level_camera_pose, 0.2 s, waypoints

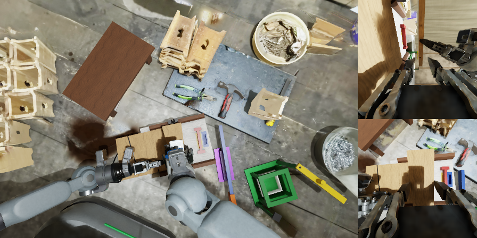R -9 798 -33, -8 93 36, 98 1 21, 60. L -54 804 -85, 98 0 20, 0 -100 0, 35. Camera 1003, 0 100 9, 100 0 0
R498700242492593536598501521060 L486701229598500520500400500035

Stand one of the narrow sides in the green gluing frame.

R498700242492593536598501521019 L489701229598501520501400500036
